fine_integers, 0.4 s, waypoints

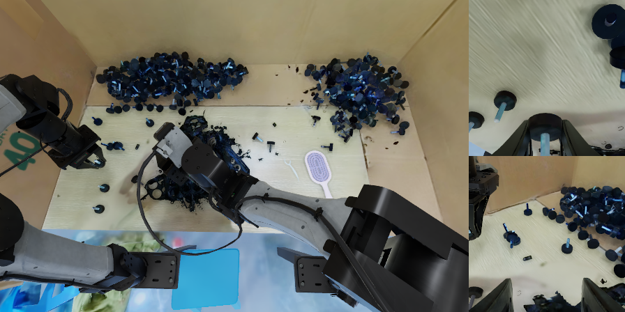R 282 174 139, 56 78 -29, 82 -58 1, 49. L 263 375 68, -14 -8 -99, 79 -61 -6, 23. Camera 91 1 607, 34 2 -94, 2 -100 -1
28191,17396,13882,-19163,-10039,-14353,4910,26286,37486,6759,27997,13823,-2470,2292

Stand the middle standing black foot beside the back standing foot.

29354,9218,14082,-21588,-10908,-12088,4902,26278,37885,2959,28389,9766,-4645,0
